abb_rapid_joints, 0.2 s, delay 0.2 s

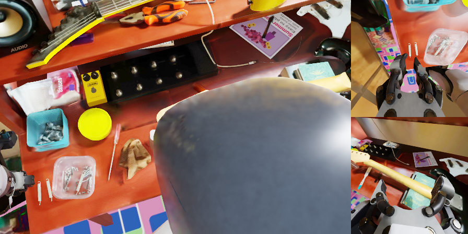R joints -96 -70 149 -118 -14 -48 73, 353 -448 199, 89 36 -28, 38 -93 -1, 121. L joints 54 -2 -53 -117 0 18 -69, 348 389 96, 19 -4 -98, -14 -99 1, 15. Camera 71 73 931, 37 -12 -92, -30 -96 0
T_ROB_R: MoveAbsJ [-96.0,-69.7,148.8,-118.3,-13.9,-47.7,72.9], vmax, fine, tool0;
T_ROB_R: g_MoveTo 120.6;
T_ROB_L: MoveAbsJ [53.6,-2.1,-52.7,-116.6,0.4,18.4,-68.9], vmax, fine, tool0;
T_ROB_L: g_MoveTo 15.3;

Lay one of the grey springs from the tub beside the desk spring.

Stop;
